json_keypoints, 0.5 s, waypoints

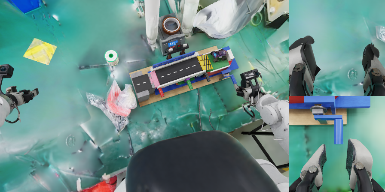R 342 -491 92, 71 6 -71, 7 -100 0, 30. L 488 421 283, 49 -9 -87, -17 -99 1, 66. Camera 193 25 1044, 21 -5 -98, -25 -97 0
{"right": {"points": [257.6, -498.0, 176.3, 340.5, -466.3, 91.6, 344.2, -516.5, 91.4]}, "left": {"points": [429.4, 432.3, 387.4, 480.8, 378.9, 283.6, 495.6, 463.9, 283.1]}}

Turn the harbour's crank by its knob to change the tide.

{"right": {"points": [248.2, -471.4, 269.1, 331.3, -440.2, 184.5, 334.7, -490.4, 184.2]}, "left": {"points": [429.5, 432.0, 387.3, 480.8, 379.0, 283.4, 495.5, 463.6, 283.0]}}
